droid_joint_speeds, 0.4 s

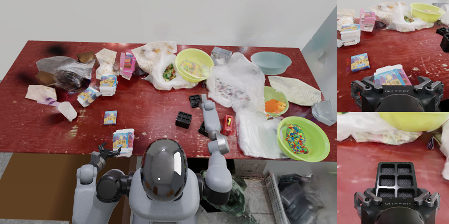R joints -17 78 3 30 15 -33 -16, 796 -240 12, 65 16 -74, 25 -97 0, 93. L joints 128 -72 -75 -137 -28 30 30, 309 346 201, 81 -20 -56, -25 -97 -3, 102. Camera -142 -9 1359, 52 1 -85, 3 -100 1

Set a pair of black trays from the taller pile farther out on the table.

[-0.16, -0.30, -0.24, 0.71, 0.42, -0.38, 0.16, 0.00, 0.00, 0.00, 0.00, 0.00, 0.00, 0.00, 0.00, 0.00]
